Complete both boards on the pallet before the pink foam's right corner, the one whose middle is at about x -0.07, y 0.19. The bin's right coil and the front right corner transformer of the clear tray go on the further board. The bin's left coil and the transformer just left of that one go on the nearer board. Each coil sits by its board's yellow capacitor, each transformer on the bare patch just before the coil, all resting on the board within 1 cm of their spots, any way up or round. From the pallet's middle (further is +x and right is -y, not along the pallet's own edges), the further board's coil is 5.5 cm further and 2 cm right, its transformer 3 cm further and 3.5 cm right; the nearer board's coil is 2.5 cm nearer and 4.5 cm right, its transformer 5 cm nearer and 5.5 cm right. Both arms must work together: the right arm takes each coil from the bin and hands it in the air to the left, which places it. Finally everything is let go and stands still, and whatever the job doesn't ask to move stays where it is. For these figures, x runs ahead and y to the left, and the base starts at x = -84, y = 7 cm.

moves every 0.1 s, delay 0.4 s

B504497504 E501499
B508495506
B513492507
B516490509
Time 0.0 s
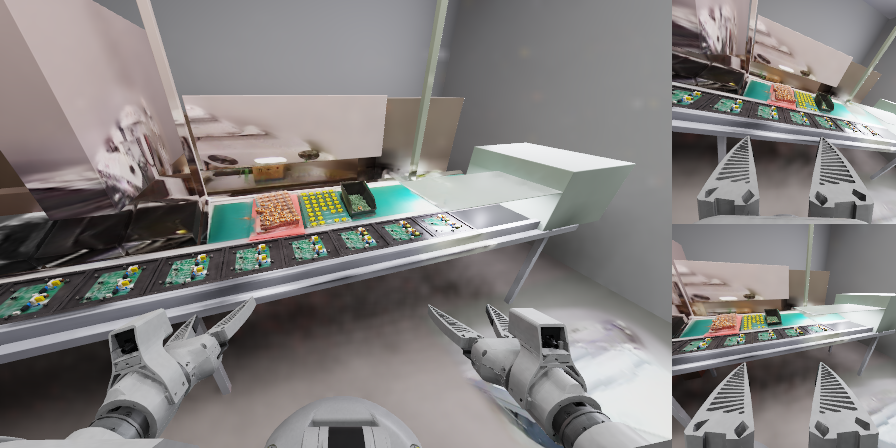C530 R570601341498535594600501502119e552561178 L440600339497535594595472513119e458559176 E500530

B518489509
B519488510
B519488510
B519488510
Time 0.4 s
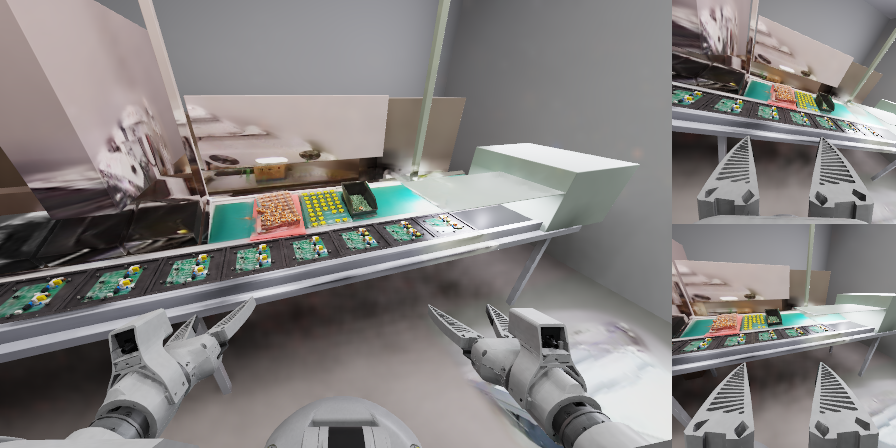C530 R570601341497535594600501502119e553561178 L440600339497535594595472513119e458559176 E500530

B519488510
B518488509
B518487509
B518487509
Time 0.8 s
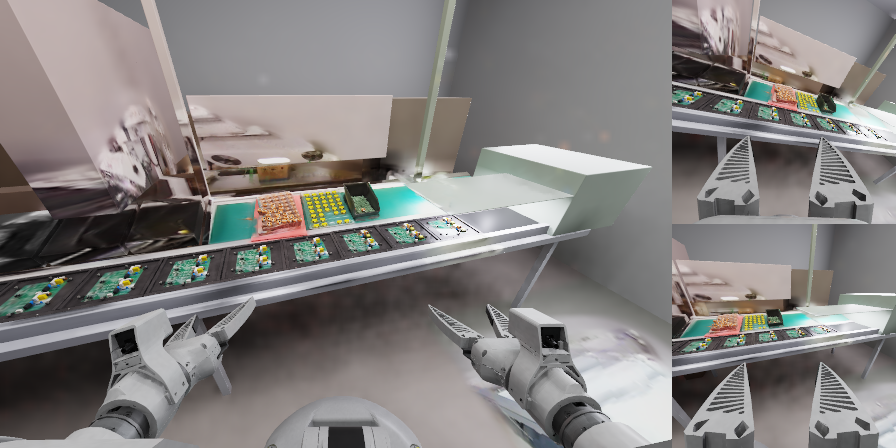C530 R570605338497535594600501503119e554565175 L441604335497535594595472514119e459563172 E500530

B519487510
B519488510
B519488510
B519488510
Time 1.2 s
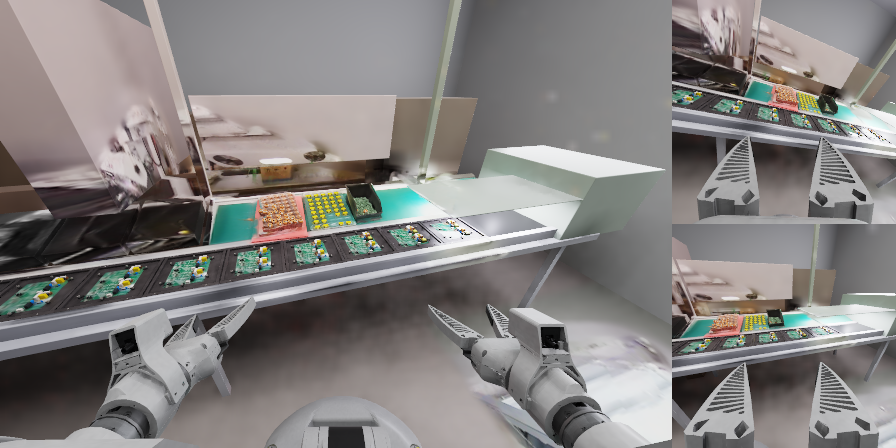C530 R569604341495535594600501505119e556564178 L440603336495535594595472516119e462562173 E500530

B519488510
B518488510
B518487509
B518487509
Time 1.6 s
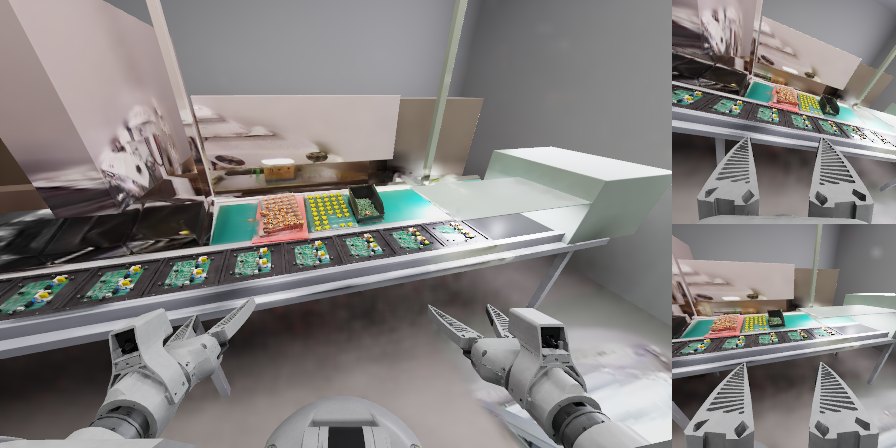C530 R569603340496535594600501504119e554563177 L440602336496535594595472515119e460561174 E500530

B518487509
B519488510
B519488510
B519488510
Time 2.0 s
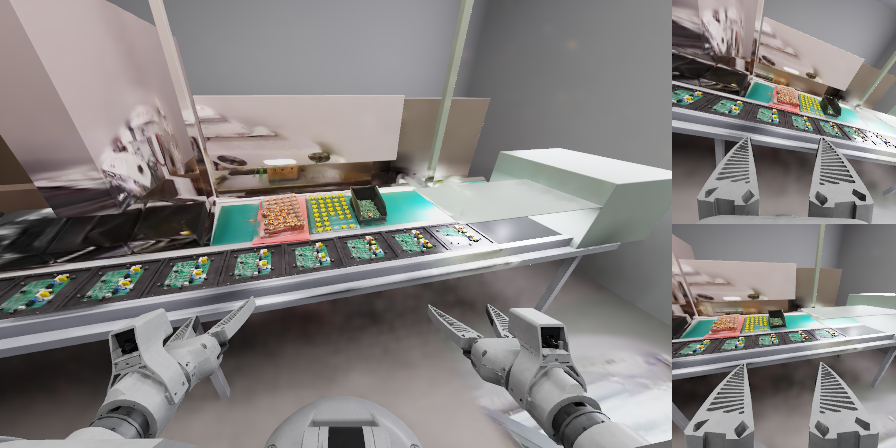C531 R570607339495535594600501505119e556567176 L440606334495535594595472516119e462565171 E500530

B519488510
B519487510
B518487509
B518487509
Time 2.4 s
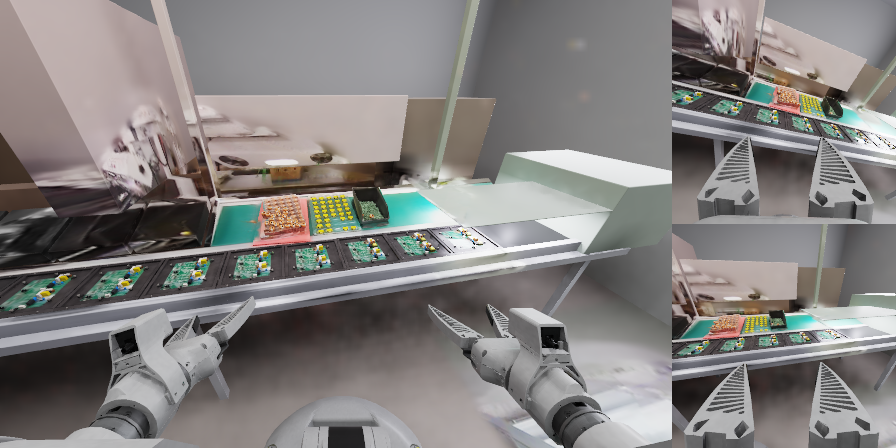C530 R568604336498535594600501502119e550564173 L439603335498535594595472513119e456562172 E500530

B518488510
B518488510
B519488510
B519488510
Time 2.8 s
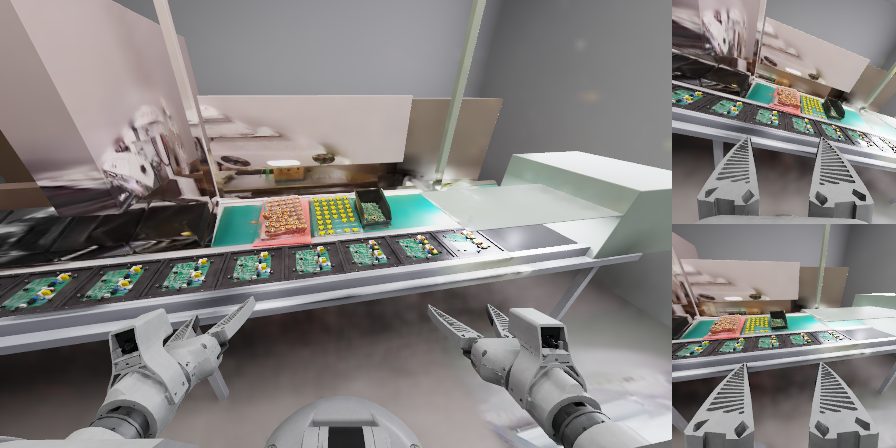C530 R568602339498535594600501502119e551562176 L439601337497535594595472513119e456560174 E500530

B519487509
B519487509
B518487509
B518488510
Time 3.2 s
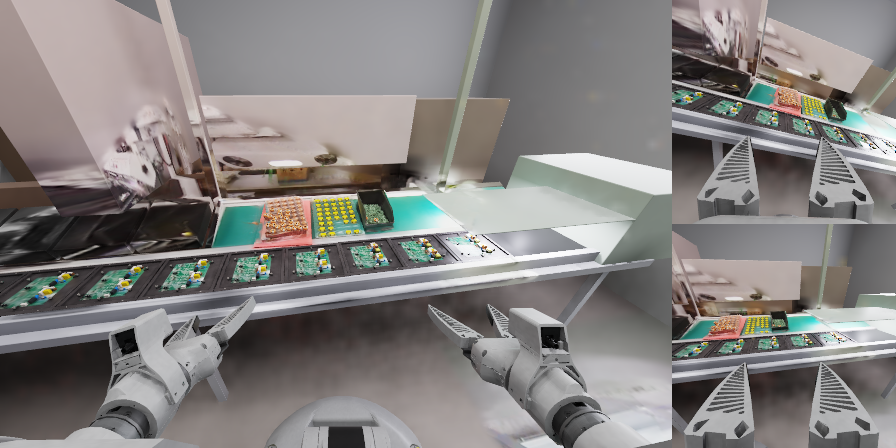C530 R569603339498535594600501502119e551563176 L439602337497535594595472513119e457561174 E500530

B518488510
B518488510
B519488510
B519487510
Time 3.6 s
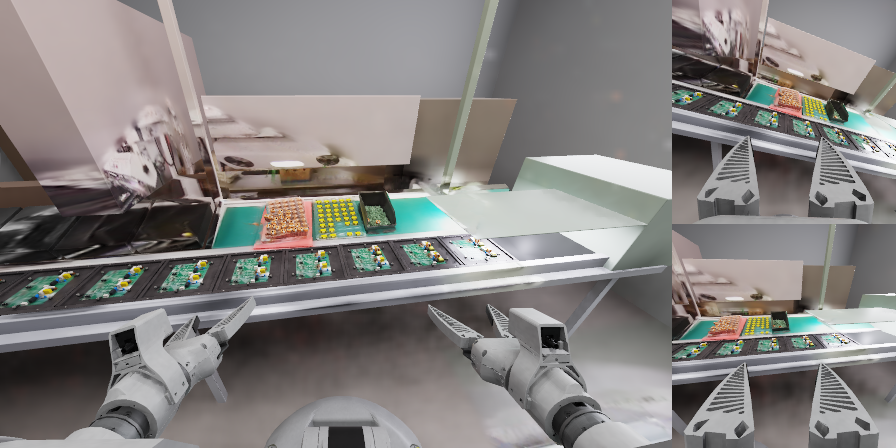C530 R570605338497535594600501503119e553565175 L440604335497535594595472514119e459563173 E500530

B519487509
B518487509
B518487510
B518488510
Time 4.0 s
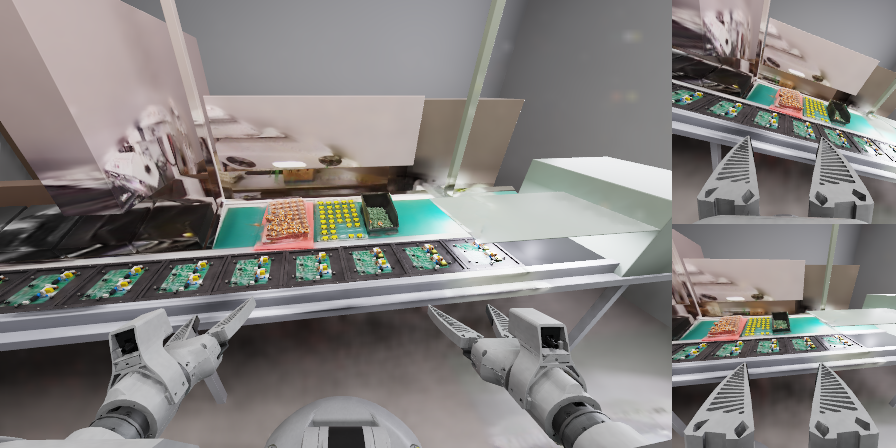C530 R566604339497535594600501503119e550564176 L437603336497535594595472514119e456562173 E500530

B518488510
B518488509
B518488509
B519487509
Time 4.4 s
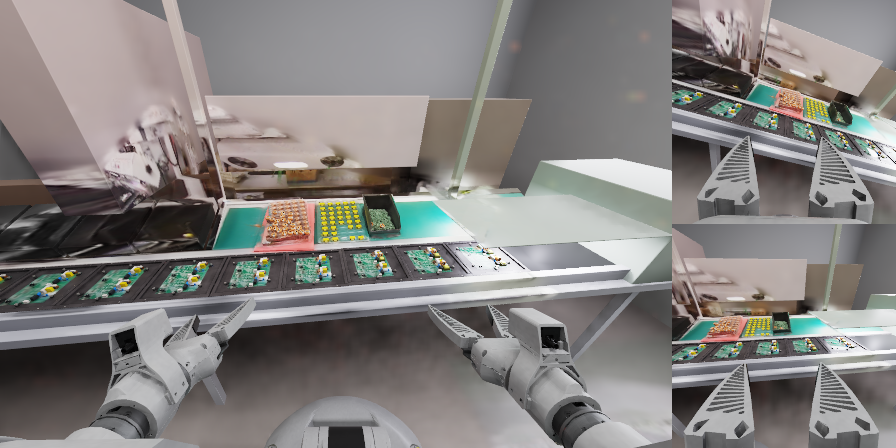C530 R567604339497535594600501502119e550564176 L438602337497535594595472514119e456561174 E500530

B519487510
B519487510
B519487510
B518487510
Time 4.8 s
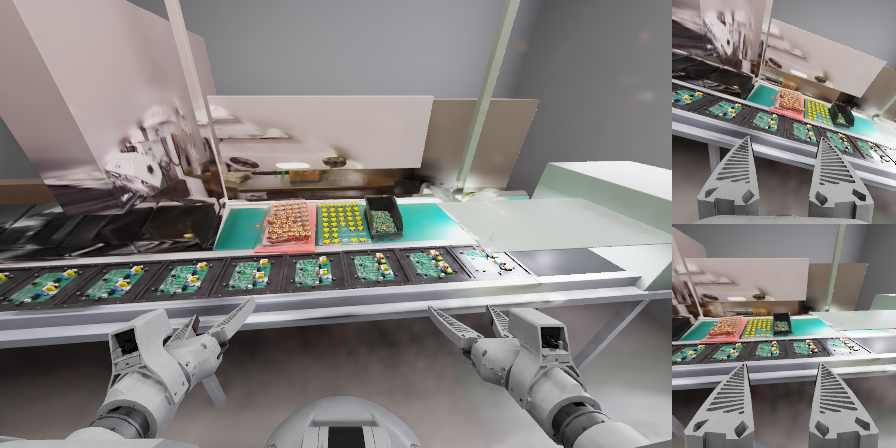C530 R567603339497535594600501503119e551563176 L438602336497535594595472514119e456561173 E500530

B518488510
B518488510
B518488510
B518488509
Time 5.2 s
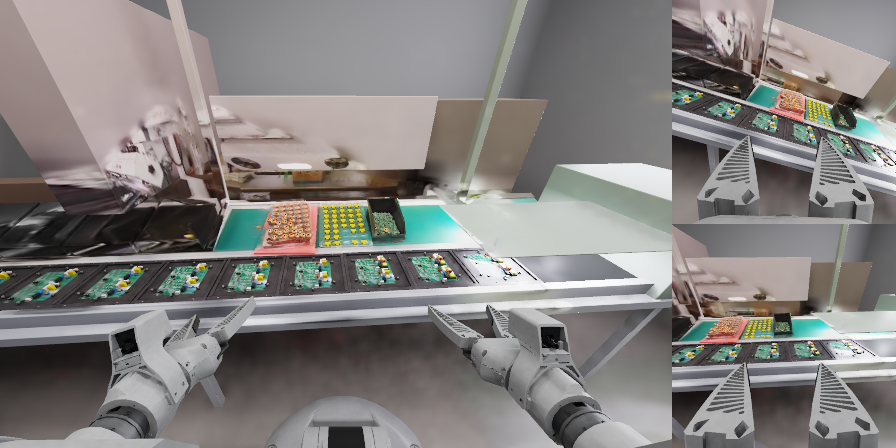C530 R569605338496535594600501504119e554565175 L440604334496535594595472515119e460563171 E500530

B518487509
B518487509
B518487510
B518487510
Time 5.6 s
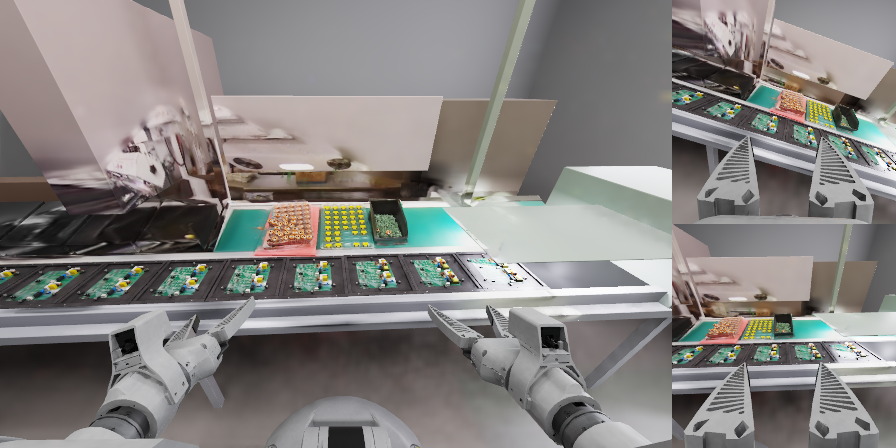C530 R570602339497535594600501502119e553562176 L440601336497535594595472514119e459560173 E500530

B518487510
B518488510
B518488509
B518488509
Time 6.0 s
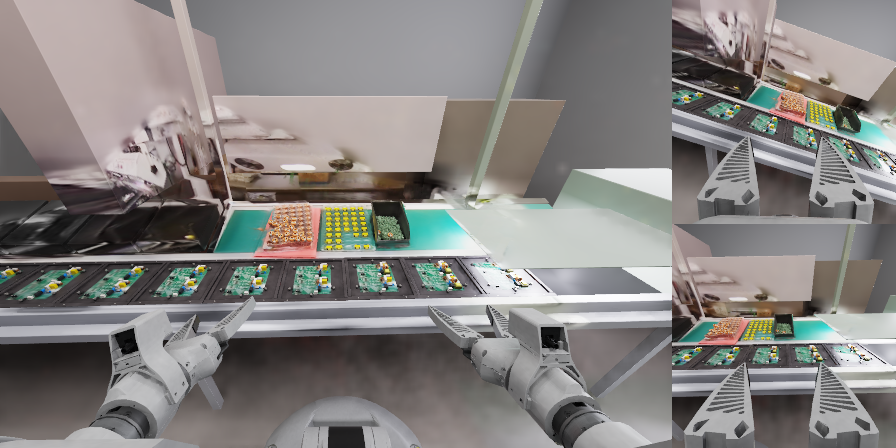C531 R567605335498535594600501501119e549565173 L438604334498535594595472513119e454563171 E500530

B518487509
B519487510
B519487510
B519487510
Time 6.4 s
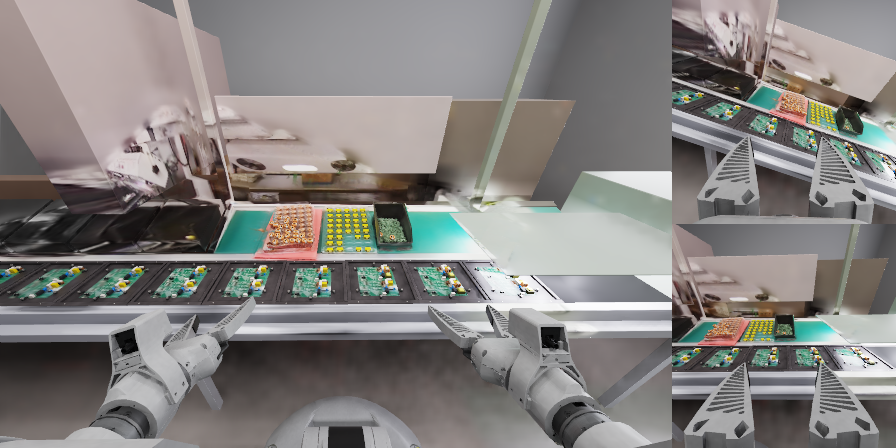C529 R571603340498535594600501502119e554564177 L441602338497535594595472513119e459561174 E500530

B518487510
B518488509
B518488510
B518488510
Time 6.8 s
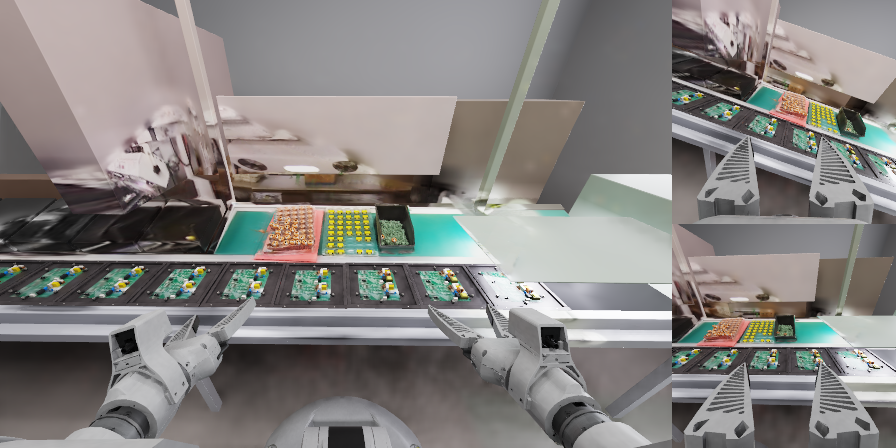C529 R568603334499535594600501501119e549564172 L439602334499535594595472512119e454561171 E500530

B518487510
B518487510
B518487509
B518487510
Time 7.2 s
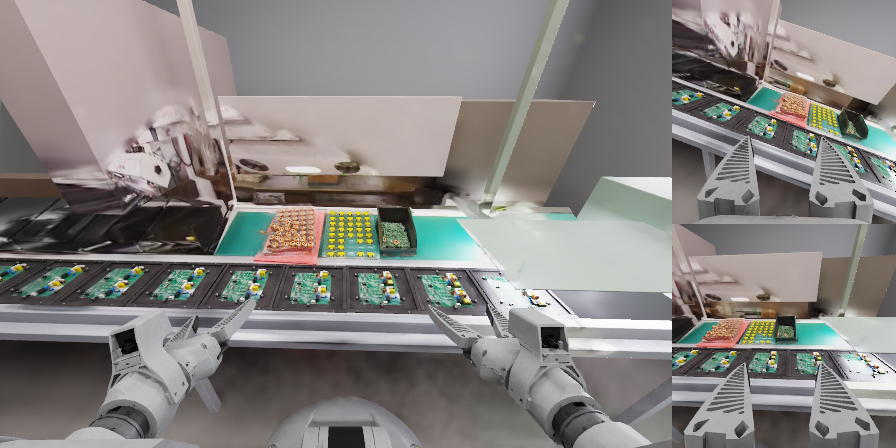C530 R568605339497535594600501502119e551565176 L439604337497535594595472514119e457563174 E500530

B518487510
B518488510
B518488510
B518488509
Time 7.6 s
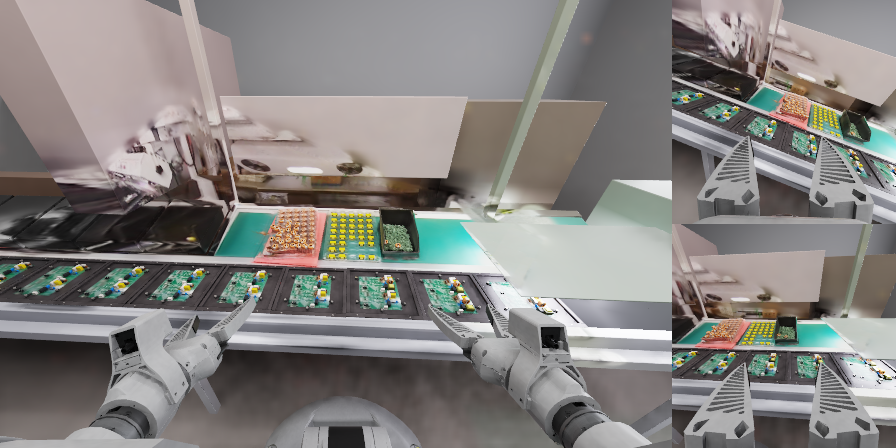C531 R568607339497535594600501503119e551567176 L438606336497535594595472514119e457565173 E500530

B518487509
B518487509
B518487510
B518487510
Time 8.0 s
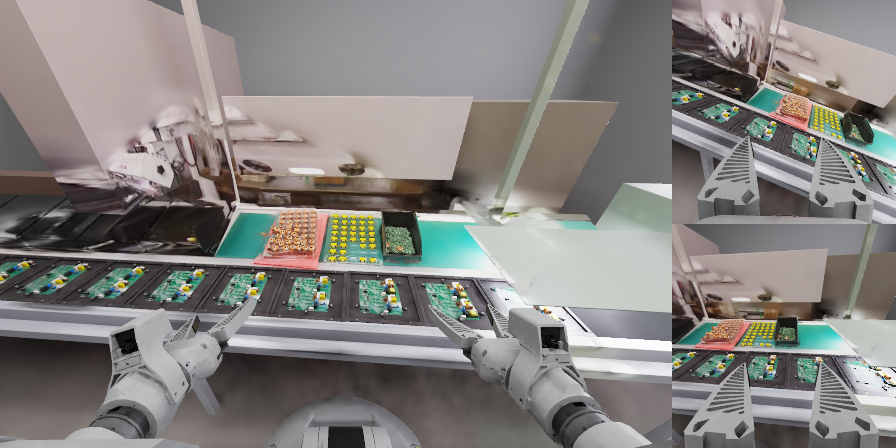C530 R569604341496535594600501504119e555564178 L440603337496535594595472515119e460562174 E500530

B518487510
B518487510
B518487509
B518488509
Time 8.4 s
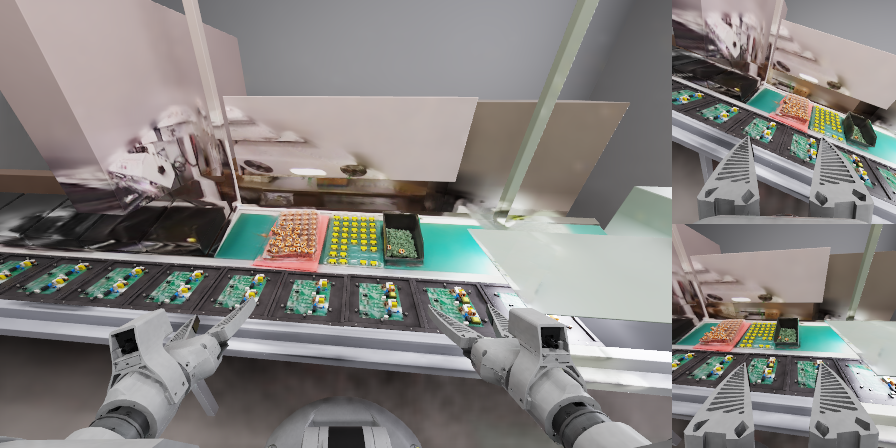C530 R570608339497535594600501503119e554568175 L440607336497535594595472514119e459566173 E500530

B518488510
B518488510
B518487510
B518487509
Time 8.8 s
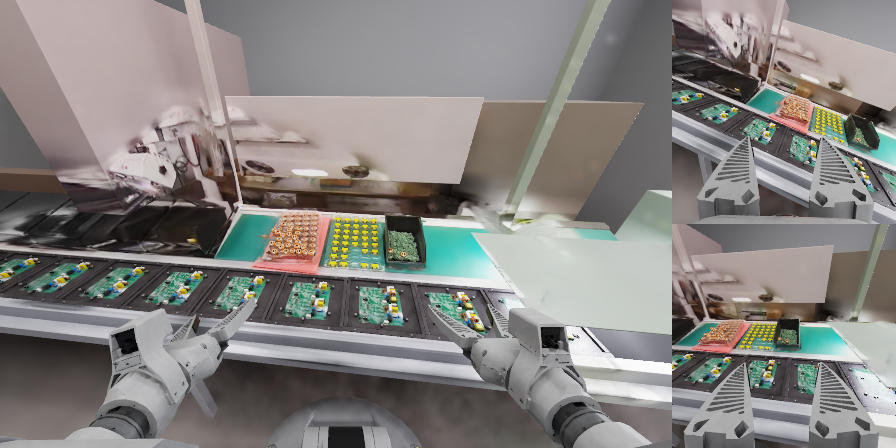C530 R569604339497535594600501502119e552564176 L440603337497535594595472513119e458561174 E500530

B518487509
B518487510
B518487510
B518487510
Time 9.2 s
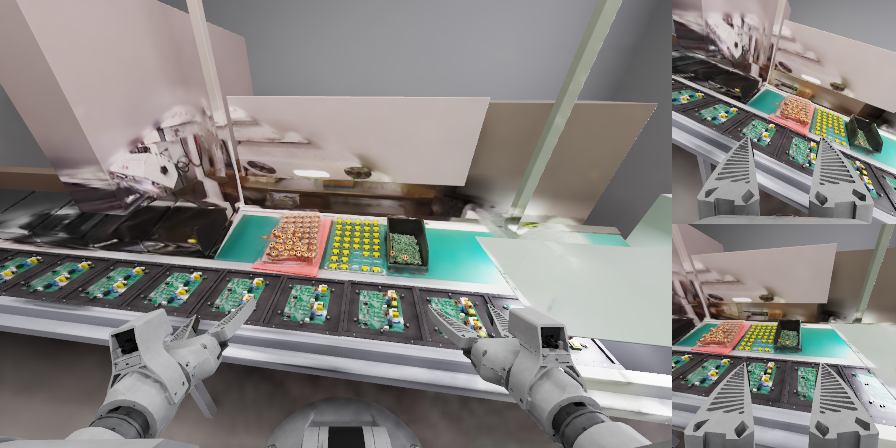C530 R567604338496535594600501503119e552564175 L438603334496535594595472514119e457562172 E500530

B518487510
B518488509
B518488509
B517488510
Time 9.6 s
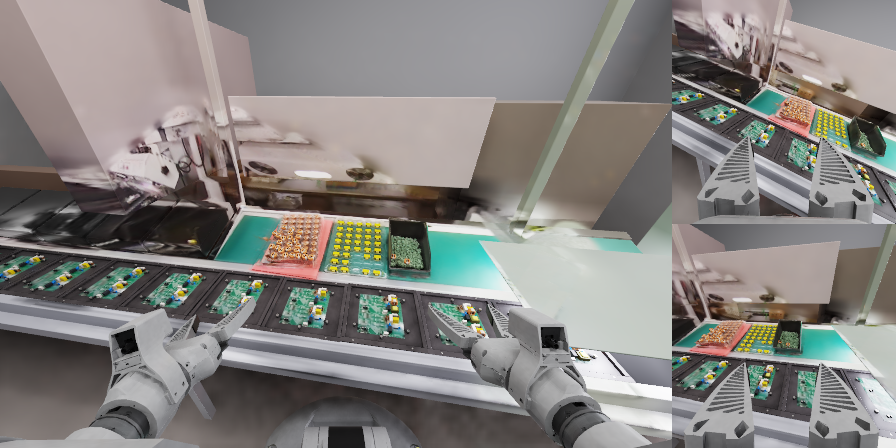C530 R567602341497535594600501503119e551562178 L438601338497535594595472514119e457560175 E500530

B517487510
B517487510
B518487510
B518487509
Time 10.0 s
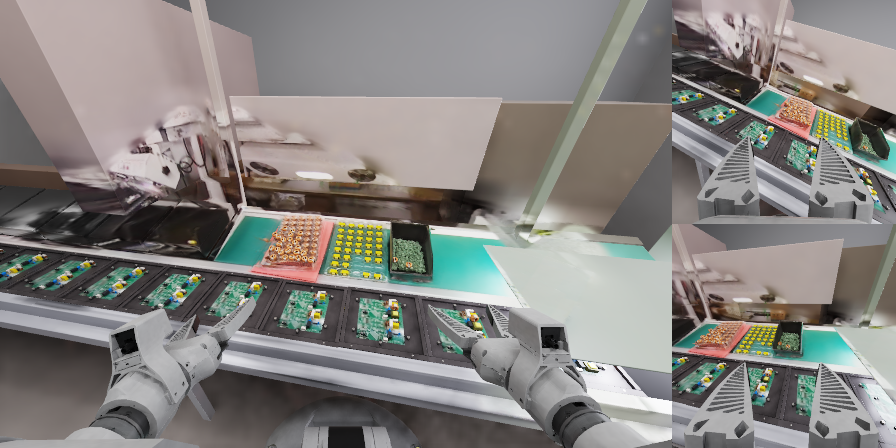C530 R569602340497535594600501503119e553562177 L440600337497535594595472514119e459559174 E500530

B518487509
B518487509
B518487510
B518487510
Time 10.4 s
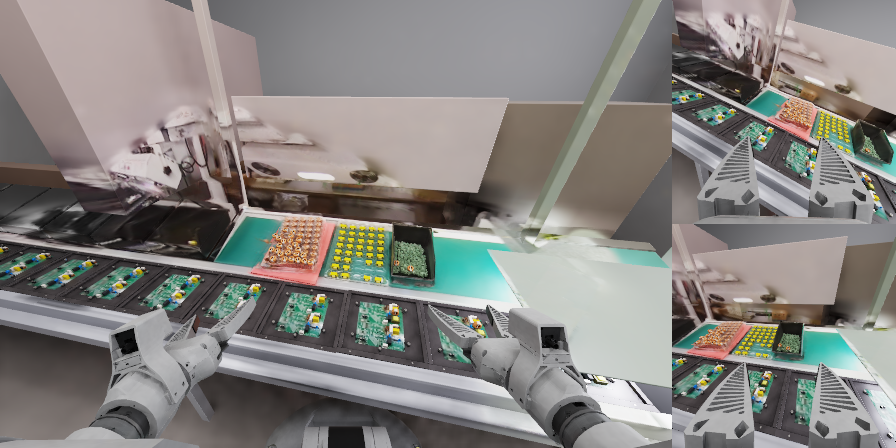C530 R571608336497535594600501503119e554568173 L442607333497535594595472514119e460566170 E500530

B518488510
B518488510
B517488510
B517487510
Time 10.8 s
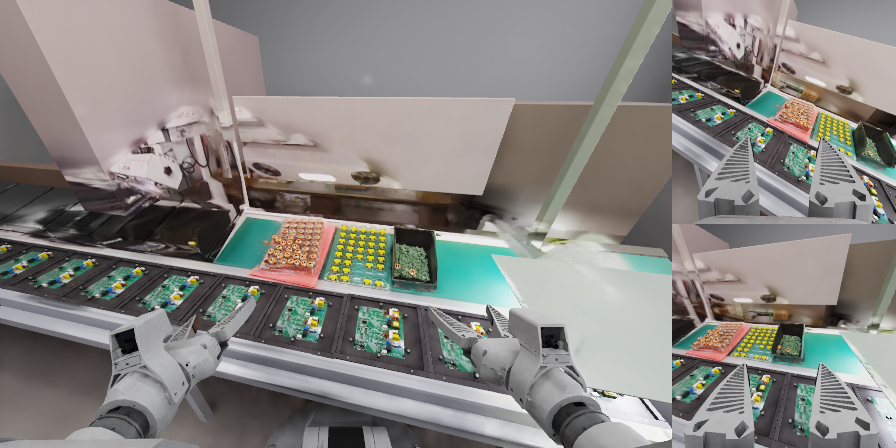C529 R567602339497535594600501502119e550562176 L438601336497535594595472514119e456560173 E500530

B517487509
B518487509
B514490507
B509492504
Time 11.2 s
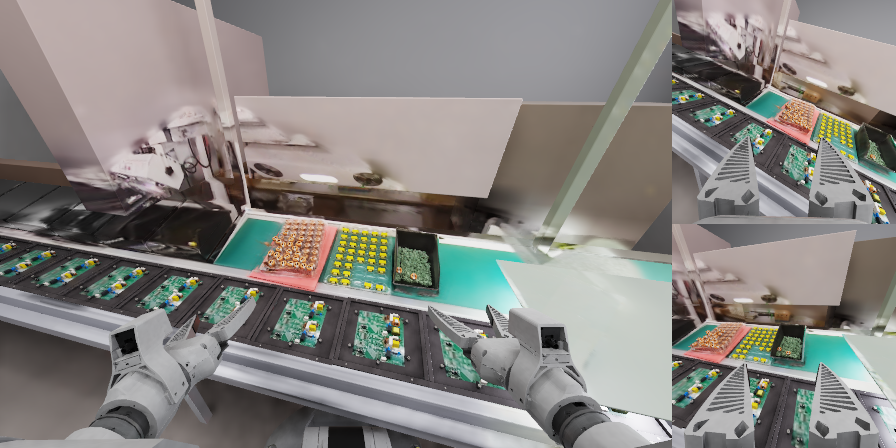C530 R570605339496535594600501503119e554565176 L440604336496535594595472515119e460563173 E500530

B505495502
hold
hold
hold
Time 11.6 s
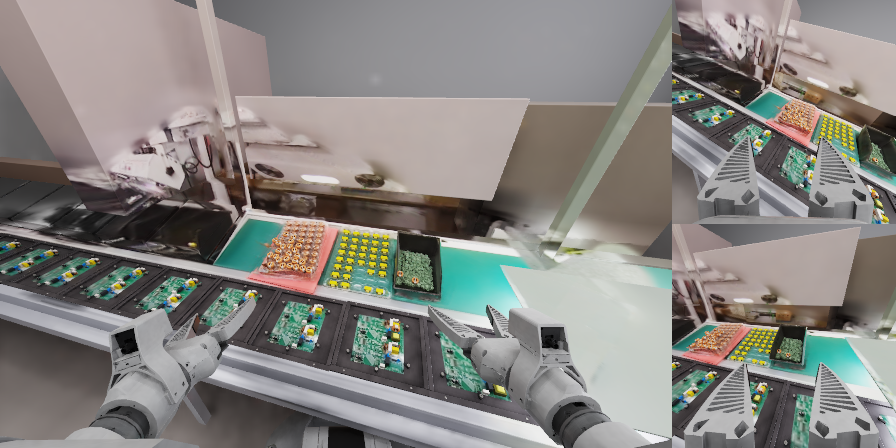C530 R568603340497535594600501503119e552563176 L438602337496535594595472514119e457561173 E500530

hold
R501501501499498500460 L504503503499502500460
R501502502497497500460 L508505507498504501460
R502504506495493501460 L517508517497509501460e463529516
R502505508493490501460 L524512524496513502460e451541528
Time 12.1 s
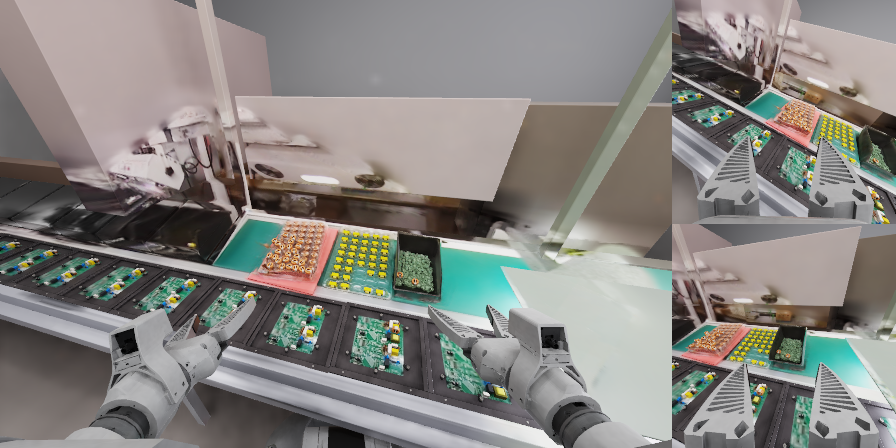C530 R567603339497535594600501503119e552565177 L438602336497535594595472514119e455563174 E500530

R503505513491488501469 L533517530496517503468
R502504518491487501494 L535519534495518503492
R500503527493489499500 L536519536494519503500
R499504532494490498500e555536570 L536517537495519503500
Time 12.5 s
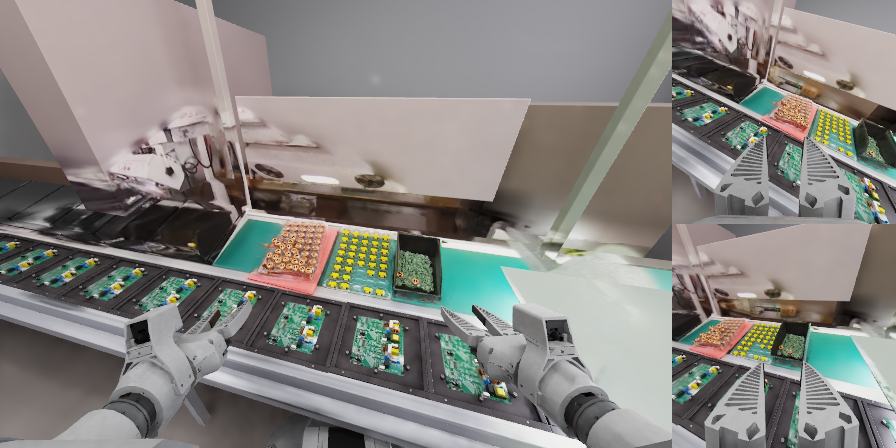C530 R569606340488542590599503512040e558575185 L443607341506540591596474505042e446572182 E500530

R498503538496492497500e550523567 L535515536495518505500
R501504542497494495500 L536515534495518506500
R497504543497494496500 L537512531497518509500e457503574
R498504543497494496500 L538511528499517512500e461494572
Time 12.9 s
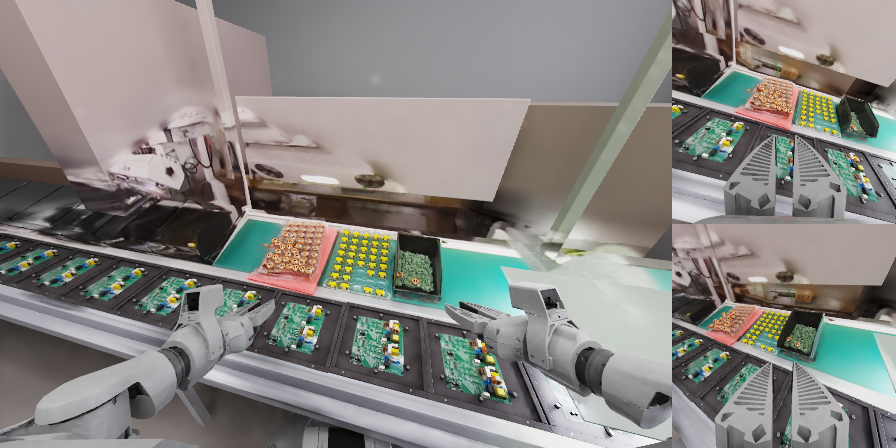C530 R569610349474553580596506527033e575593208 L457616354527549583596477483032e429590206 E500530

R498504543498495496500 L535510525500516516500
R498504543498495496500 L537507523501516518500
R501506540496497496500e534483551 L534505526502515519500
R504508538494500495500e539475551 L531505527502514519500
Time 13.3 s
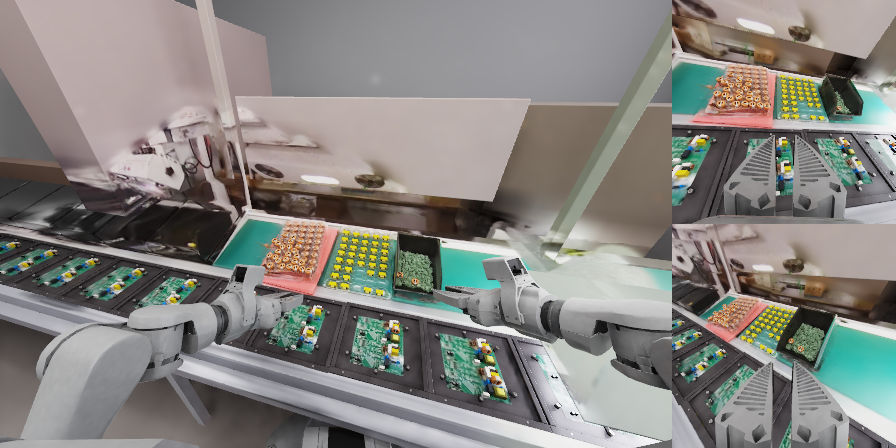C530 R568613365470559575594502535033e590598233 L475623366540558571591486460032e414594236 E500530

R509512536492505491500e534471556 L527503531500508516500
R513512534491509490500 L527500534498503512500
R514516531488512489500e509474564 L528498537495495507500
R517518531486515488500e497475569 L532499535492490504500e548485561
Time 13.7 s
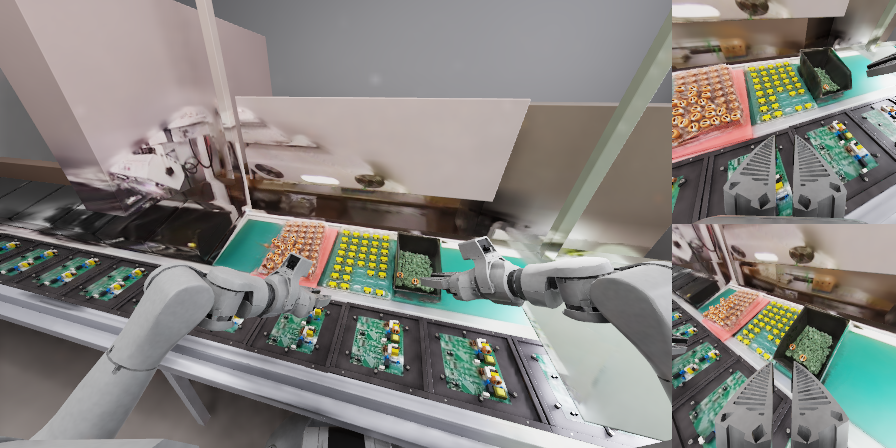C530 R565618379469566569592502540033e599594254 L494629372541569560579506439032e407586267 E500530

R517519531486515488500e498471565 L538502532490487502500e540461564
R517518533487515488500e518449560 L541502529489486500500
R520510532493513491500e521451545 L522496542493483501500e529407564
R527504531497512493500e513464531 L518493549495483502500e544432545
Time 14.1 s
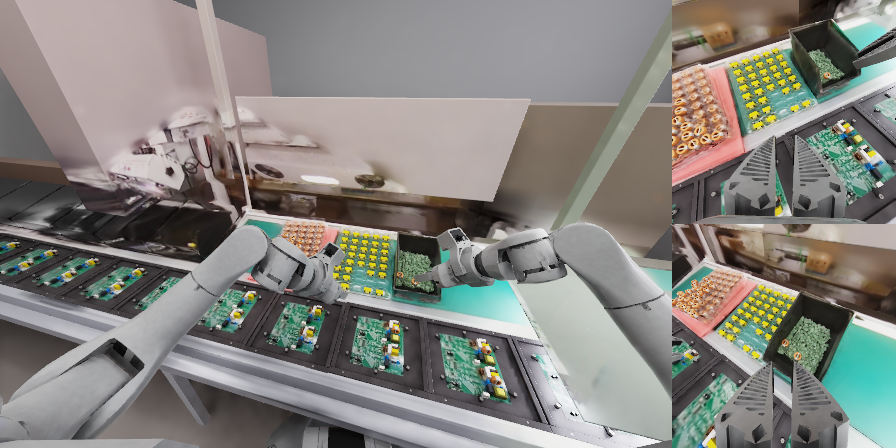C530 R565625387482576562595497531033e605586271 L504633380531578555579511440032e412574294 E500530

R520494525501507497500 L517491544498488500500
R504497513 L519503522498494500500
R500502504 L511510507
R499502501e509488501 L507507504e509487505
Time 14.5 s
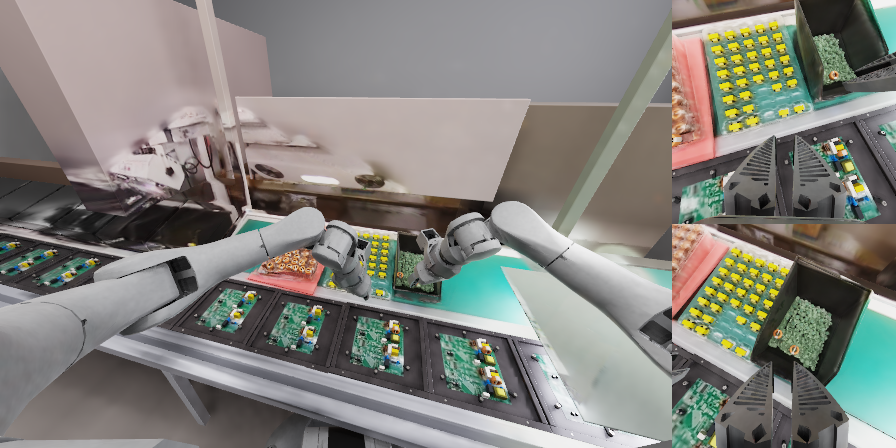C530 R567636394500586550598489519033e608575288 L519640387521587544588503452032e426553317 E500530

Re510488501 L501504503e503488504
R504493505 L500495506
R501497502 L500498502
hold
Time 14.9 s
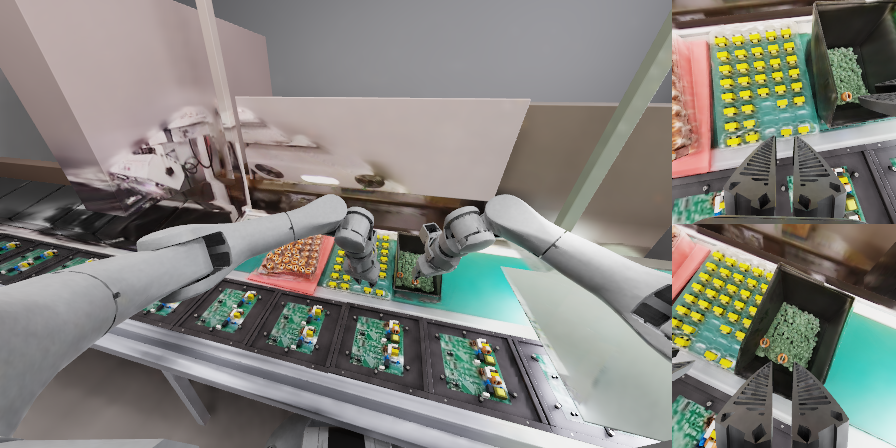C530 R569637398502587550598488516033e609571291 L524642395516589543591503459032e438545323 E500530

R499502499
R499502499
R499502499
hold
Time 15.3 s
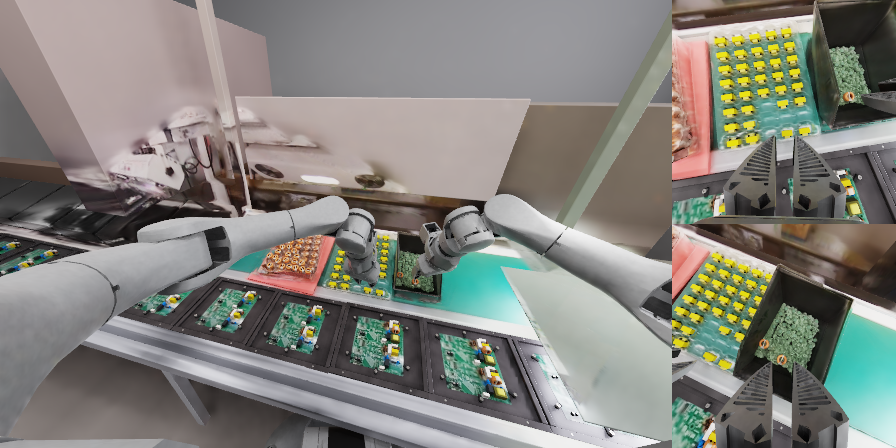C530 R570635400503586552598488515033e611569292 L524641396516588544592503460032e439542324 E500530

hold
hold
hold
R501504503 L501504502
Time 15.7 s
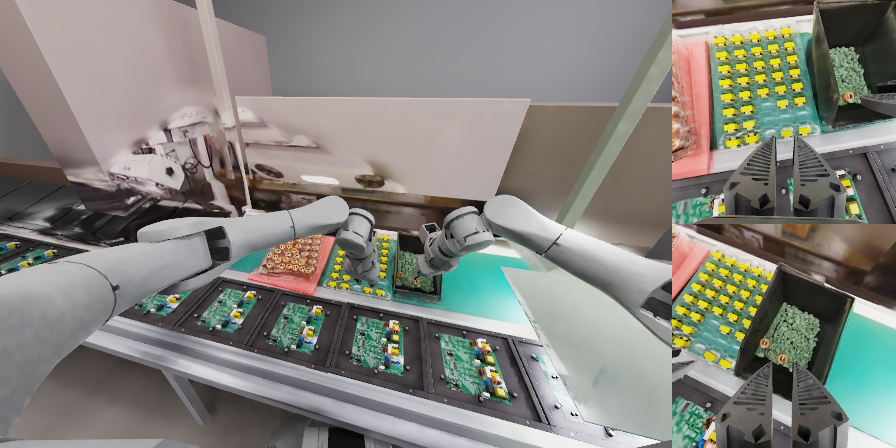C530 R570635399503586551598488515033e610569292 L524641396517588544592503460032e439542324 E500530

R501509506 L502508503499501499500
R501516511 L504517506
R500521514e495502504 L503523508
R500519512e495501504 L504522506e516499502
R502511514 L504520506e515498501
R501508509 L503509508
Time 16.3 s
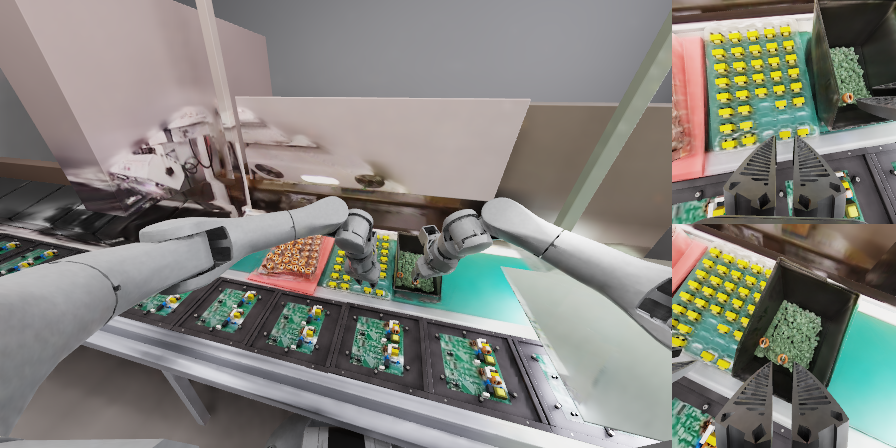C530 R570639401503586551598488515033e609569292 L525644398518588543592501460032e441543324 E500530

R500505506 L502506505
R500501504501499499478 L500504503501501501480
R500499503501499499478 L499502501501501501480
R500498502501500500492 L499501501500500501490
